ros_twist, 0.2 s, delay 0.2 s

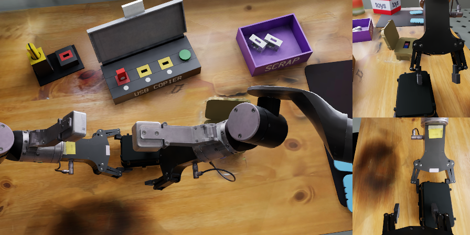R 312 52 69, -2 69 -72, 100 3 0, 60. L 353 114 20, 4 -84 -54, -100 -4 0, 62. Camera 125 14 812, 36 -2 -93, -5 -100 0

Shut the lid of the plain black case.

right_twist: {linear: {x: -0.011, y: -0.003, z: -0.027}, angular: {x: 0.00, y: 0.00, z: 0.00}}
right_gripper: {position: 0.060}
left_twist: {linear: {x: 0.000, y: 0.000, z: 0.000}, angular: {x: 0.00, y: 0.00, z: 0.00}}
left_gripper: {position: 0.047}
